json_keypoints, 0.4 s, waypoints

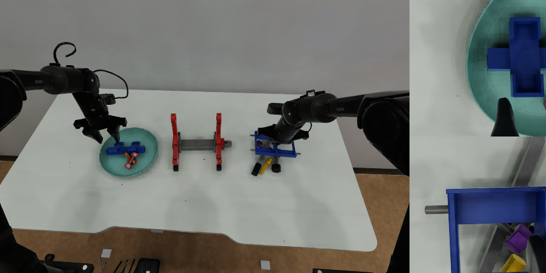R 416 -219 74, 24 -3 -97, -5 -100 2, 8. L 383 316 96, -10 -1 -99, 12 -99 0, 47. Camera 10 -9 658, 58 3 -82, 6 -100 0
{"right": {"points": [388.1, -215.8, 190.8, 417.2, -205.3, 74.0, 415.8, -233.1, 74.5]}, "left": {"points": [395.4, 316.9, 215.8, 387.2, 282.7, 96.3, 379.3, 348.9, 96.5]}}

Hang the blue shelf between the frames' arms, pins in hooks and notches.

{"right": {"points": [293.8, -101.5, 220.7, 326.3, -95.8, 104.9, 326.5, -115.7, 105.7]}, "left": {"points": [395.5, 317.0, 215.8, 387.3, 282.8, 96.4, 379.5, 348.9, 96.5]}}
